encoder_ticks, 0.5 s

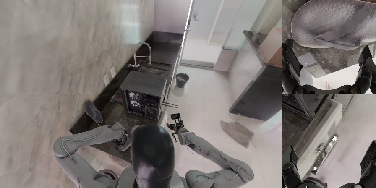R joints -36 -13 44 -135 -15 47 44, 461 -249 177, 82 11 -56, 13 -99 0, 120. L joints -46 -43 46 -119 -131 49 27, 382 192 88, 18 -6 -98, 75 -64 18, 107. Camera -79 19 1103, 70 0 -71, -4 -100 -4
1640,1899,2545,511,1882,2583,2547,120,1528,1554,2566,699,557,2604,2354,107

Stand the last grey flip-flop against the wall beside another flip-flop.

1640,1899,2545,511,1882,2583,2547,121,1561,1529,2577,708,548,2557,2374,108
